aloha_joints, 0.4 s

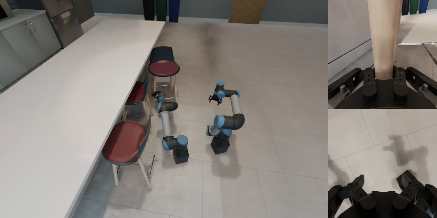R joints -204 -116 115 -89 -89 18, 332 -245 468, 0 2 -100, -67 -74 -2, 85. L joints -186 -21 63 -202 -75 3, 962 354 232, 93 17 -33, 14 -98 -14, 15. Camera -834 661 1746, 68 -17 -71, -25 -97 0
[-3.244, -0.373, 1.100, -3.520, -1.301, 0.048, 0.18, -3.554, -2.033, 2.015, -1.548, -1.552, 0.323, 1.00]

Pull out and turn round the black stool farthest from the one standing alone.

[-3.253, -0.411, 1.160, -3.556, -1.272, 0.035, 0.18, -3.554, -2.033, 2.015, -1.548, -1.552, 0.323, 1.00]
